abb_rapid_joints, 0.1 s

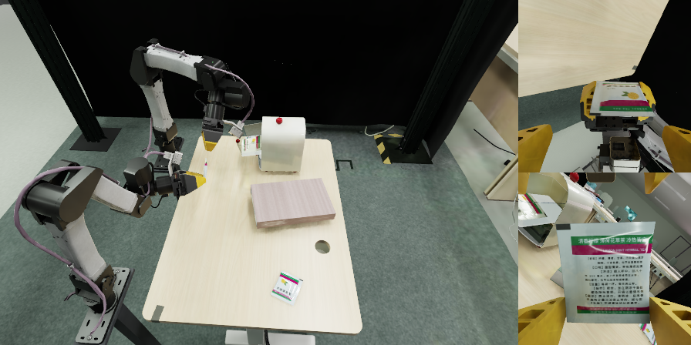R joints 77 100 33 63 58 -37, 223 26 173, 95 32 -4, 27 -72 64, 68. L joints -18 90 84 -78 43 -34, 240 109 235, -14 -67 -73, 27 -73 62, 93. Camera 444 -575 836, -5 69 -72, 100 6 0
T_ROB_R: MoveAbsJ [76.7,99.7,32.7,63.3,58.2,-36.6], vmax, fine, tool0;
T_ROB_R: g_MoveTo 67.6;
T_ROB_L: MoveAbsJ [-18.5,89.8,84.4,-78.4,43.4,-33.5], vmax, fine, tool0;
T_ROB_L: g_MoveTo 93.2;

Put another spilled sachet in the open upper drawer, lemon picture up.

T_ROB_R: MoveAbsJ [75.6,99.3,28.9,69.5,55.3,-42.2], vmax, fine, tool0;
T_ROB_R: g_MoveTo 64.5;
T_ROB_L: MoveAbsJ [-20.5,91.8,85.9,-76.6,46.8,-34.8], vmax, fine, tool0;
T_ROB_L: g_MoveTo 94.0;
